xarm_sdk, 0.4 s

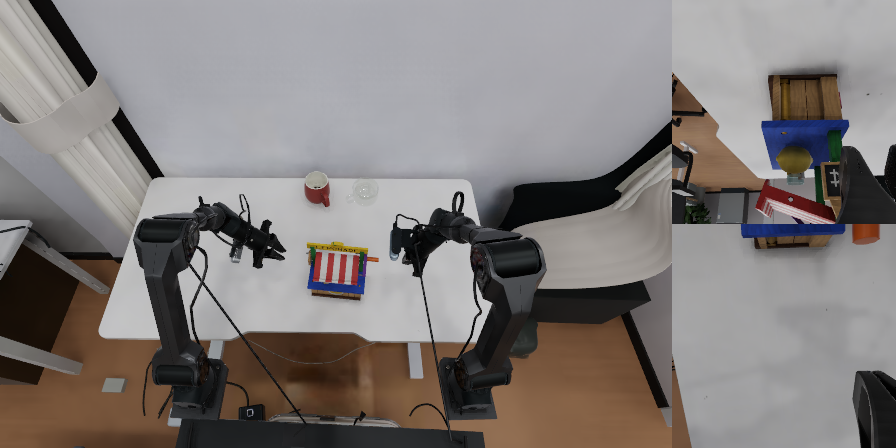R 315 -204 163, 4 25 -97, 99 -11 1, 0. L 348 156 138, -5 -62 -79, 100 -8 0, 16. Camera -135 -16 1090, 52 1 -85, 1 -100 -1
right.set_servo_cartesian([314.9, -203.8, 163.1, 179.5, -14.5, 83.7])
right.set_gripper_position(0)
left.set_servo_cartesian([347.7, 155.7, 138.2, -180.0, 38.2, 85.5])
left.set_gripper_position(139)

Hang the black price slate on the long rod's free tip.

right.set_servo_cartesian([310.3, -220.4, 164.3, 180.1, -14.7, 83.5])
left.set_servo_cartesian([350.8, 167.1, 138.2, -180.5, 37.9, 84.6])
left.set_gripper_position(133)
